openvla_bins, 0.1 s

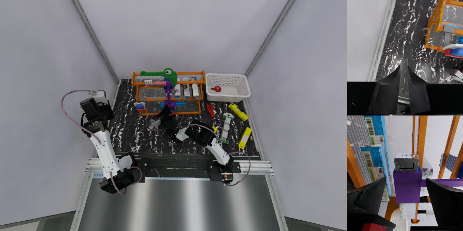R -53 -46 1009, -36 -82 45, -2 -48 -88, 84. L -367 -23 794, -16 -42 89, 98 -18 9, 15. Camera 975, -1 -49 -87

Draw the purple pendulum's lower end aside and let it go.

128 128 128 128 128 128 255 128 128 128 128 128 128 42
